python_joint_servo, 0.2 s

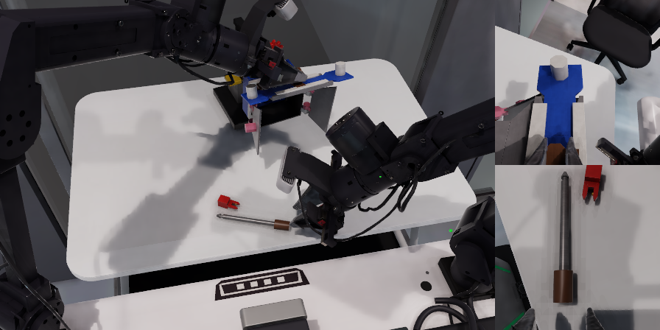R joints 45 69 18 -2 -13 -20, 160 -93 46, 23 55 -80, 92 -39 0, 29. L joints -41 104 80 -15 38 9, 301 -107 220, 0 -87 -50, -93 -18 32, 15. Camera -271 78 698, 64 -12 -76, -19 -98 0
right.servo_j([0.786, 1.203, 0.311, -0.042, -0.224, -0.344])
right.gripper.move(0.029)
left.servo_j([-0.712, 1.806, 1.401, -0.269, 0.655, 0.165])
left.gripper.move(0.015)

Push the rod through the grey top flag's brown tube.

right.servo_j([0.809, 1.306, 0.300, 0.073, -0.211, -0.325])
right.gripper.move(0.030)
left.gripper.move(0.000)
